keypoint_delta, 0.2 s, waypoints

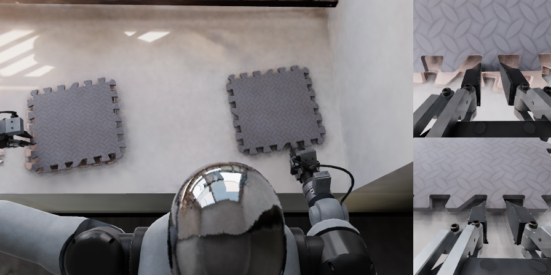R 294 1213 382, -13 53 84, 99 0 16, 24. L -574 1184 393, 37 93 8, 21 0 -98, 24. Camera 1234, 0 95 32, 100 0 0

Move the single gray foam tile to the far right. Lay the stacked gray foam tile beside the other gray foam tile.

R512501563526498506478498498 L553500498497500524507500477
